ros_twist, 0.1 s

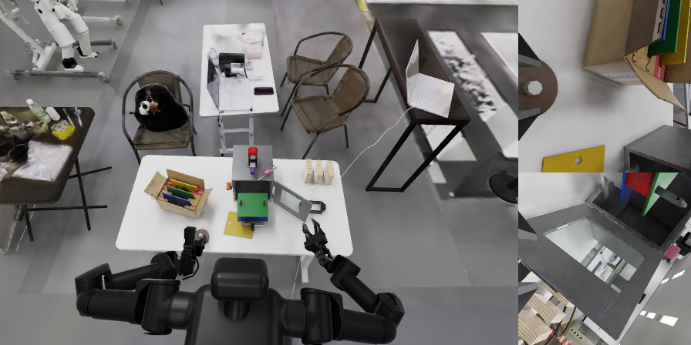R 464 -287 105, 94 32 -15, 34 -73 59, 41. L 366 245 76, 76 0 -65, 0 -100 0, 40. Camera -106 -48 1380, 56 2 -83, 6 -100 2

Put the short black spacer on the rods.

right_twist: {linear: {x: 0.053, y: -0.109, z: -0.018}, angular: {x: 0.47, y: 0.38, z: -0.37}}
right_gripper: {position: 0.046}
left_twist: {linear: {x: 0.000, y: 0.000, z: 0.000}, angular: {x: 0.00, y: 0.00, z: 0.00}}
left_gripper: {position: 0.040}
